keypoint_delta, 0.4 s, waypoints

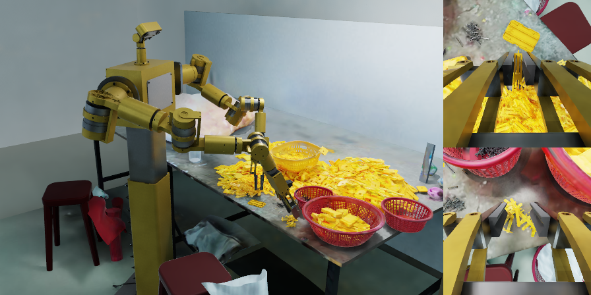R 286 830 1516, 43 88 18, 37 1 -93, 37. L 167 819 1728, -3 91 -41, -100 0 7, 13. Camera 873, 0 34 94, 100 0 0

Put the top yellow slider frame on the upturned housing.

R500500498502501495498500503 L498502496504497496495497496
